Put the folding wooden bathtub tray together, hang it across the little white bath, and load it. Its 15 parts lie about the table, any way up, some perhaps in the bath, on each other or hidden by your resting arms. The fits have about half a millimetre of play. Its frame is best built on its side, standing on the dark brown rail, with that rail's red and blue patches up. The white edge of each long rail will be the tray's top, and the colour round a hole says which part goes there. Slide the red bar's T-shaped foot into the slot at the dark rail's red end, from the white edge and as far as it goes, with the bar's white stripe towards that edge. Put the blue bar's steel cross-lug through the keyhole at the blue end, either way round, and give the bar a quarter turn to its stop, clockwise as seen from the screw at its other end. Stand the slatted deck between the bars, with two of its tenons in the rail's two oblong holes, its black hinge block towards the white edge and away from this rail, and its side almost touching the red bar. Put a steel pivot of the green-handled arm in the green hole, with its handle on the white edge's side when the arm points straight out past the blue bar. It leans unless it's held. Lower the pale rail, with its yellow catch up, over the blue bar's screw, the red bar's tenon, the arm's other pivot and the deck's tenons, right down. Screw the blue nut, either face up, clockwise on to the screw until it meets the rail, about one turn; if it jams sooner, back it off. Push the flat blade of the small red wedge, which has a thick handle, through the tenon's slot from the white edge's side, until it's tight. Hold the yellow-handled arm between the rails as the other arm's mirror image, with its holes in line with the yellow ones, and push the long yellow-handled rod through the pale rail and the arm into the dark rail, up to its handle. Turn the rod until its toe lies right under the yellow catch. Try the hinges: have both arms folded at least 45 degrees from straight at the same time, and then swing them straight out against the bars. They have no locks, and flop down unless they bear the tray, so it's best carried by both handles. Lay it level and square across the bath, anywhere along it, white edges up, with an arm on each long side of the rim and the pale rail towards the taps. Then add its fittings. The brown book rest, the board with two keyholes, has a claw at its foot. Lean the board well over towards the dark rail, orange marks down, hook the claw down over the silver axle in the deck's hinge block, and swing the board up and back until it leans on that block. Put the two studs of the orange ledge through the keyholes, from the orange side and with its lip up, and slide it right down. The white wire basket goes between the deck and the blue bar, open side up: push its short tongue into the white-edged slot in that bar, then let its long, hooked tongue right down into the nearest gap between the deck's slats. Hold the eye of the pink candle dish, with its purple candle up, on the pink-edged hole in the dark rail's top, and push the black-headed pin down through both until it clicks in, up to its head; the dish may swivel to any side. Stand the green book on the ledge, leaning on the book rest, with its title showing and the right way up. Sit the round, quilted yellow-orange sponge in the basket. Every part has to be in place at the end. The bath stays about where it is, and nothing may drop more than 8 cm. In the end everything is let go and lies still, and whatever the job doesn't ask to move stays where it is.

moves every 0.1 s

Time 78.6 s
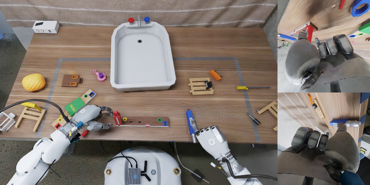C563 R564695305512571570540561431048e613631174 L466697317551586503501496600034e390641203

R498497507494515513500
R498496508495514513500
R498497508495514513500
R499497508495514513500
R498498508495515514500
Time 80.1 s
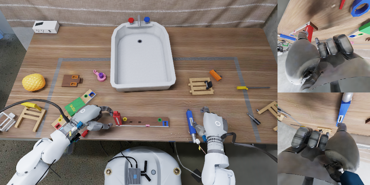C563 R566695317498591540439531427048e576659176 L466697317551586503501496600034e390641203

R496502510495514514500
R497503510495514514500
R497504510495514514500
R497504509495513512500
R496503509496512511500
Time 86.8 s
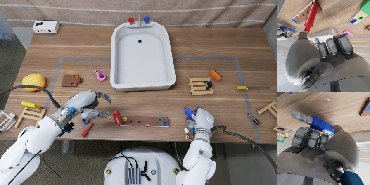C563 R558699320490594533422513439013e563666188 L468669320554584499497503600034e386636205

R495495498503490490490 L517464512500498498500
R495495498503490490490 L524471513498497498500
R495495498503491491490 L529474511498498497500
R496494498503491491490 L533487510498499497500
R495495498503490491490 L536500510498499498500
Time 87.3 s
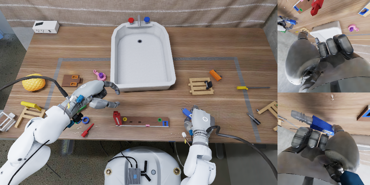C563 R555697320500593536436527428013e571664185 L480660326557582498492508599034e388639216

R495495498503490490490 L538507509498499498500
R495495498503490490490 L538511508498499497500
R495495498503490491490 L536516506498499497500
R495495498503490491490 L534520506
R498497499502494494490 L521513504
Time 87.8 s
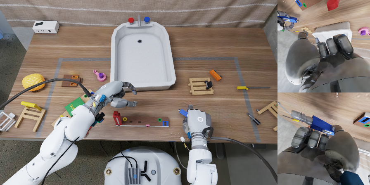C563 R553695319508592539454538420013e580661184 L496667328560580497490511599034e396647227

R498496499502494494490 L520514503499500499500
R497495499503492492490 L523519506499498499500
R497495499504490490490 L530526504497499498500
R498497499502494494490 L520517502
R498497499502494494490 L517517503
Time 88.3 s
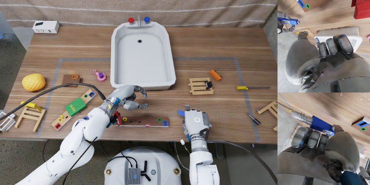C563 R551694319514589544469546417013e587659184 L506676330561579496488514598034e404653230

R497496500503492492490 L520520507500498500500
R496495499503490491490 L528527504
R498497499502494494490 L519517501
R498497499502494494490 L518517502498500499500
R496496499503492492490 L521521506
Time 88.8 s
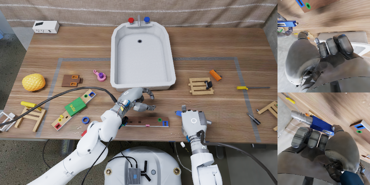C563 R549693319519586548486551415013e593656185 L515685332562578496487515598034e411657233

R496496499503491491490 L527527505499499499500
R498497500502494495490 L517518502
R497497500503492492490 L507506500
R494496499504488488490 L501499502e498498504
R493497498504485486490 L500499502
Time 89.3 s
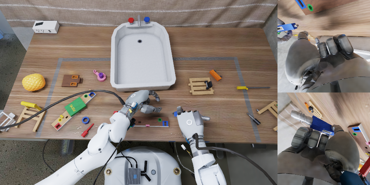C563 R547692318524580555509555417013e601651187 L521691332563578496486516598034e416659234

R494497498504485486490
R495497499505485486490
R494497499505485486490
R494499498504486486490
R493499499504486486490
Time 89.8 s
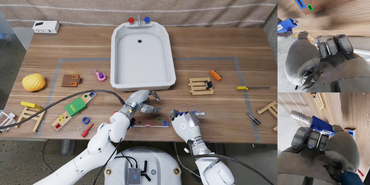C563 R544692317527570566542553427013e612643193 L521691332563578496486516598034e416659234

R493498500505485486490
R494497501505485486490
R494498500505485486490
R493498500505485486490
R493499501505486486490
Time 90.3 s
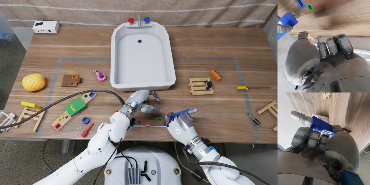C563 R540693317524559577571543445013e619635200 L521691332563578496486516598034e416659234

R493499501505486486490
R493500500504485486490
R493501499504485486490
R492500500505485486490
R492500500505485486490
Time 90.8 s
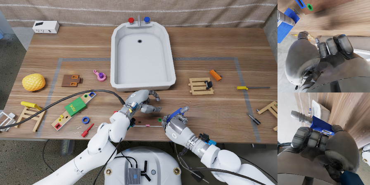C563 R537694317517549586591525467013e623628208 L521691332563578496486516598034e416659234

R492500500504485487490e501497509
R491500500504485487490e499501507
R491499501505487488490
R491498502505487488490
R493499500503491492490
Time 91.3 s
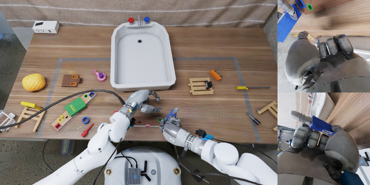C563 R534696316507541591599504491013e624627213 L521691332563578496486516598034e416659234

R493499500503491492490
R492501498503488490490e497506506
R493500499502491492490e496508502
R495496502501497498490
R496495502
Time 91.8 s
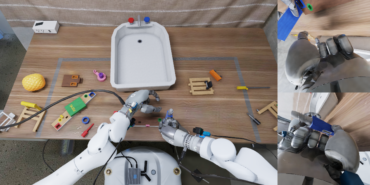C563 R532697316501538592600492502013e623628215 L521691332563578496486516598034e416659234

R498496500
R498497500
R498498500
R498499499
R498499499
R498499499
R498499499
R498499499
R499499499
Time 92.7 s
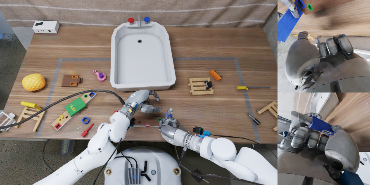C563 R532696316500538593600493503013e623628215 L521691332563578496486516598034e416659234

hold
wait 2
R499502498
R499505496501501500491
R498506495
R498506495
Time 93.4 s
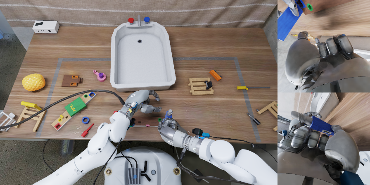C563 R532697315501537593600492502013e623629214 L521691332563578496486516598034e416659234

R499503498e497506495
Re498505496
hold
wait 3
R500501500
R500503500
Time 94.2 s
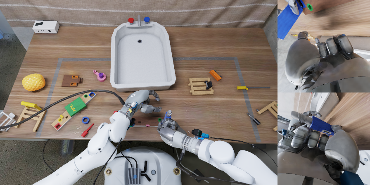C563 R531698315501537593600493502013e622631213 L521691332563578496486516598034e416659234

R500505500
R499506499
R499506499e496508496
R500505500e496508496
R500505500
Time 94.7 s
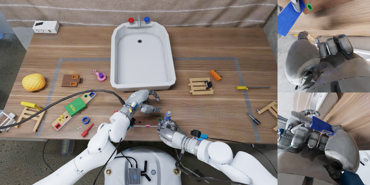C563 R531700315501537593600493502013e621633212 L521691332563578496486516598034e416659234

R501504500
R500504500
R500504500
R500503499
hold
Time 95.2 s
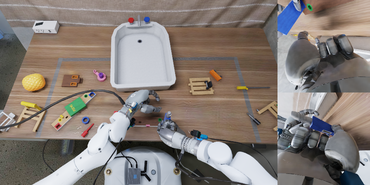C563 R531701315501537593600493502013e620635211 L521691332563578496486516598034e416659234

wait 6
R500501500499506500491
R500501499499512500491
R499501498500515500491
R498501496500515501491
R497501496499515501491
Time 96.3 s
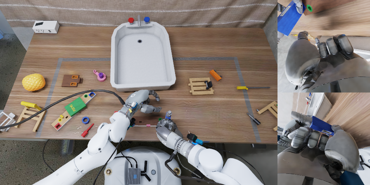C563 R532701316521536591598493480013e615642208 L521691332563578496486516598034e416659234

R497501496499514501491
R497501497500514501491
R497501497500514500491
R497501497499509500491
R497501498
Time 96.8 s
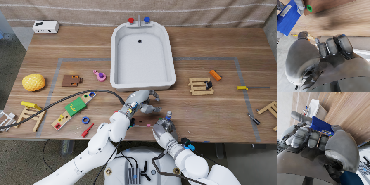C563 R532701315540536584591493460013e607651205 L521691332563578496486516598034e416659234

R497501498
R498501498
R498502498
R498501498
R498501498
R498501498
R498501498
R498501498
R498501498
R498501499
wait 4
R500501499500499500527
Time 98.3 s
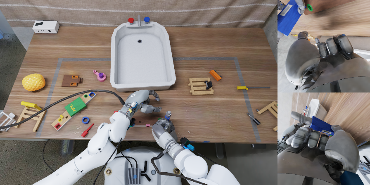C563 R531701315540537584591493460012e606651205 L521691332563578496486516598034e416659234

R500501499500499500527
R501501500500500500518
R504498503
R503498503
R503497503
R503497503
R501488497
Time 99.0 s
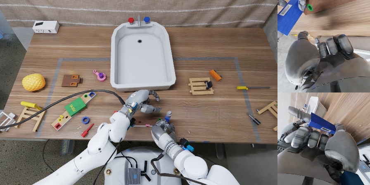C563 R530702313539538584592493461034e606651204 L521691332563578496486516598034e416659234

R499480490
R496474486
R497474486502502499500
R499482493
R500491499
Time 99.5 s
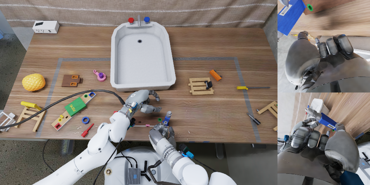C563 R527694307540537584591492460034e606651202 L521691332563578496486516598034e416659234

R503496502
R503496503
R503496504
R503496504
R503496504
R503496504
R503496504
R503496503
R502497503
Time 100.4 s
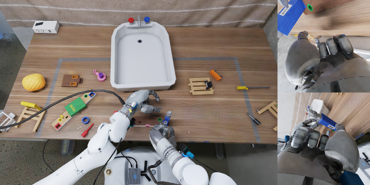C563 R528693307540537584591492460034e606651201 L521691332563578496486516598034e416659235

R501499502
hold
hold
R511493491498504504500 L502491497501505504500
R520487481495509509500 L503482494503509509500
R520489482495508507500 L503479496504508508500
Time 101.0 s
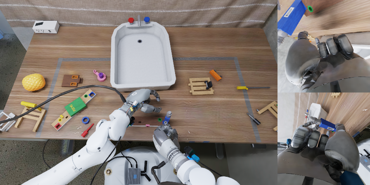C563 R531690303542543580589498454034e608648196 L521687331556582494492513599034e414656239

R523489483494509508500 L505479494504509508506
R527485482493511510500 L505480491504511510506
R521488489496508506500 L504483496504508507500
R522488493496509507500 L504485495504509508500
R525485493493511511500 L504486491504511511500
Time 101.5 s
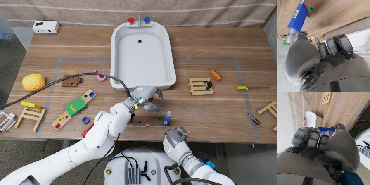C563 R540684296545559567580507441034e609643185 L522681327542590491506507600039e410649248

R532480500493514511500e502490483 L505483491506513512506
R535480506493514510500e501494491 L506485491506514512506
R534479514493514511500 L505491490505514513506
R535478520494514511500 L505492491506513513500
R534478528495514510500 L505496491505512512500
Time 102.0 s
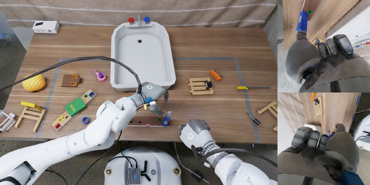C563 R553676298542578547563512423034e609642184 L524676323519598494527501596046e408640258

R529480530496512508500 L505499491504511510500
R523483527498509506500 L504500494503509508500
R517487522499507505500 L503502496503507506500
R514490518498505504500 L502502497502505505500
R511492516498504503500 L501503496501504504500
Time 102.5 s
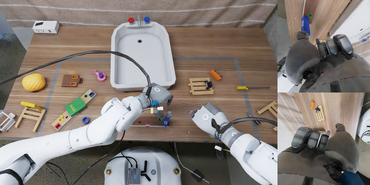C563 R562671307538585536550514415034e611644193 L525677320507600497540500592046e409636263

R510492514499504502500 L502501498501503503500
R507494511499503502500 L501501498501503503500
R506495509 L501501498501503502500
R506496508500502501500 L501501498501502502500
R506496507499502501500 L501502499501502502500
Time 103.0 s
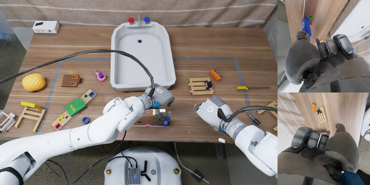C563 R565669311536587533546514412034e613643197 L525677319503600499544500590046e410635265

R505496507499502502500 L501501499501502502500
R505496507 L501501499
R503497504
R502498502
R501498501
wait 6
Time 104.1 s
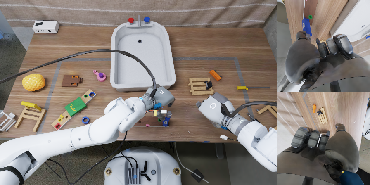C563 R566668313536588532545514412034e613643199 L526678318501600499545500589046e410635265

hold
L506505496500500501500
L511509493
L512510491499500501500
L507511493
L504511495
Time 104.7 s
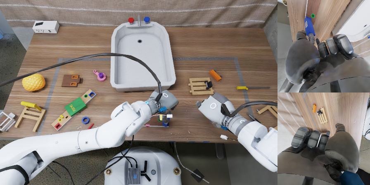C563 R566668313536588532545514412034e613643199 L529681316500600500545500589046e414637266

L503511496
L503508497
L502508498
L501508499
L500509499
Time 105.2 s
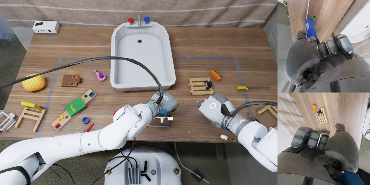C563 R566668313536588532545514412034e613643199 L530684315500600499544501590046e414638265

L500508499
L500505499
L500503499
hold
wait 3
L500501498
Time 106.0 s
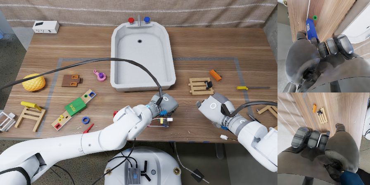C563 R566668313536588532545514412034e613643199 L530686315500600499544501590046e414639264

L500501499500499501460
L500500499500499501460
L501499499500500500477
L500499499499500500477
L500499499499500500477
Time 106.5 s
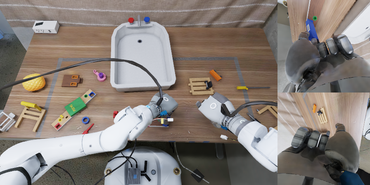C563 R566668313536588532545514412034e613643199 L530687315499600499544501590026e415639265

hold
hold
hold
hold
L500500499500508500490
L501500500500516499490
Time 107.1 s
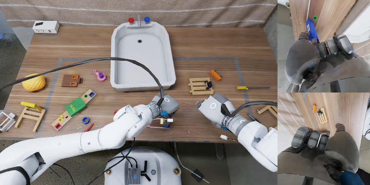C563 R566668313536588532545514412034e613643199 L531686313500600498551502586026e414638265

L498500504501518500490
L496500506502517500490
L496500507501517500490
L496500507501517501490
L497500507501517501490
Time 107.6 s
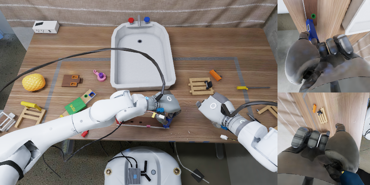C563 R566668313536588532545514412034e613643199 L531686313499600499576501565026e412630270

L498500506501518500490
L498500506501518500490
L498500506501517500490
L499500506501517500490
L499500506501518500490
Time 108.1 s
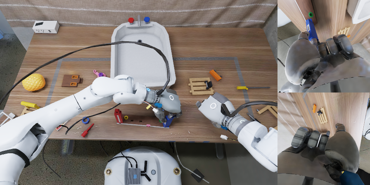C563 R566668313536588532545514412034e613643199 L531686313500600500593500536026e419623278

L499500505500518500490
L499500505500517501490
L499500505501517501490
L499500505501518500490
L499500505500518500490
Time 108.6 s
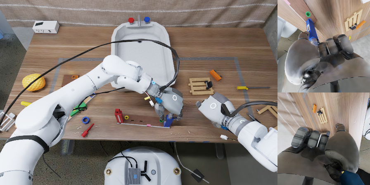C563 R566668313536588532545514412034e613643199 L531687313501600500600499503026e436616286

L499499505500517501490
L499499505500509501490
L499499505
L498500502
hold
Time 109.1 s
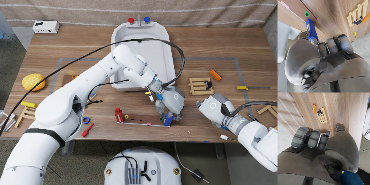C563 R566668313536588532545514412034e613643199 L531686315500600500600500491026e449611289

hold
hold
L499500500500500500521
L500500500500500500521
L500500500500500500517
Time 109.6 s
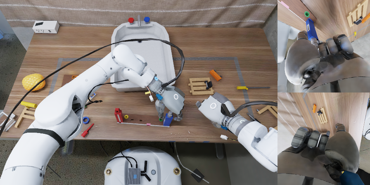C563 R566668313536588532545514412034e613643199 L531686315500600500600500491040e449611289

hold
hold
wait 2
L498490498
L497479495
L496473496
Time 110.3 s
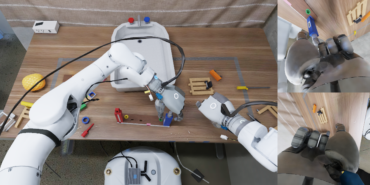C563 R566668313536588532545514412034e613643199 L530681313500600499600500492041e445610289

L496472496e480481503
L497484498e488484503
L495498501
L497503500
hold
